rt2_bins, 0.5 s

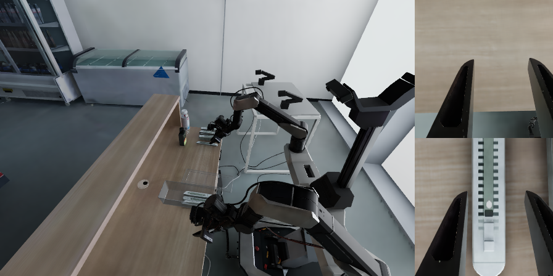R 500 -464 29, 65 -6 -76, -9 -100 0, 34. L 500 204 136, 71 -4 -70, -6 -100 0, 33. Camera 422 538 864, 8 -78 -62, -99 -11 0

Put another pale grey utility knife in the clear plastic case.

0 128 129 125 127 130 127 255 128 128 128 128 128 128 174
